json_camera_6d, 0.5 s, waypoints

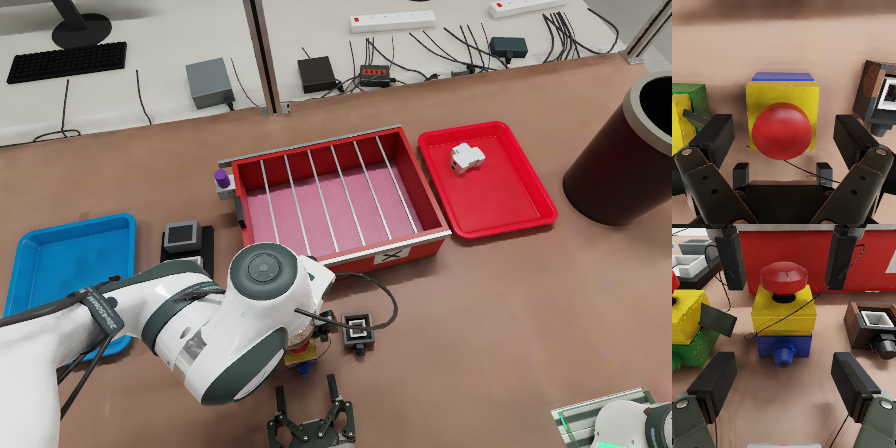R -57 300 689, -20 -64 74, 98 -19 10, 82. L -71 223 690, 1 48 88, 98 -19 10, 83. Camera 790, -1 -48 -88
{"right": {"position": [-0.057, 0.300, 0.689], "rotation": [-0.077, -0.745, -0.663, 0.977, -0.190, 0.101], "gripper": 0.082}, "left": {"position": [-0.071, 0.223, 0.690], "rotation": [-0.215, -0.854, 0.474, 0.977, -0.191, 0.098], "gripper": 0.083}}

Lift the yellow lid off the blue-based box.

{"right": {"position": [-0.057, 0.300, 0.689], "rotation": [-0.077, -0.744, -0.663, 0.977, -0.190, 0.101], "gripper": 0.082}, "left": {"position": [-0.072, 0.235, 0.711], "rotation": [-0.215, -0.855, 0.472, 0.977, -0.192, 0.097], "gripper": 0.083}}
